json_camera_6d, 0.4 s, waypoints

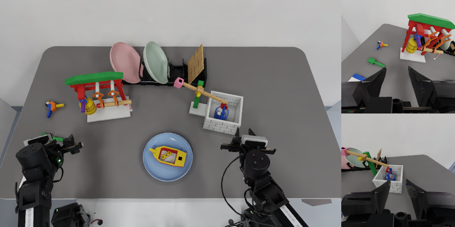R 255 63 761, 8 -69 72, 99 11 0, 39. L -367 90 748, -12 -45 89, 96 -28 -1, 55. Camera 880, 1 -45 -89
{"right": {"position": [0.255, 0.063, 0.761], "rotation": [0.076, -0.714, -0.696, 0.994, 0.107, -0.001], "gripper": 0.039}, "left": {"position": [-0.367, 0.090, 0.748], "rotation": [-0.257, -0.847, -0.465, 0.959, -0.285, -0.010], "gripper": 0.055}}

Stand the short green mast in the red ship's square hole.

{"right": {"position": [0.282, 0.105, 0.725], "rotation": [0.013, -0.726, -0.687, 1.000, -0.008, 0.027], "gripper": 0.040}, "left": {"position": [-0.414, 0.085, 0.783], "rotation": [-0.583, -0.795, -0.168, 0.803, -0.595, 0.024], "gripper": 0.056}}
